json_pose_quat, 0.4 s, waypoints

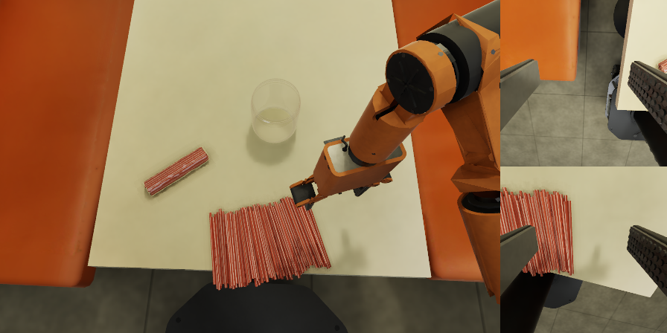R 379 -115 96, 0 1 -100, 30 -95 -1, 73. L 458 406 225, 0 3 -100, 2 -100 -3, 73. Camera 229 -11 639, 34 5 -94, 4 -100 -3
{"right": {"position": [0.379, -0.115, 0.096], "rotation": [0.004, -0.988, -0.154, -0.002], "gripper": 0.073}, "left": {"position": [0.458, 0.406, 0.225], "rotation": [0.013, -1.000, -0.008, -0.002], "gripper": 0.073}}

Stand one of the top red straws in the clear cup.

{"right": {"position": [0.380, -0.098, 0.092], "rotation": [0.000, -0.987, -0.162, 0.003]}}
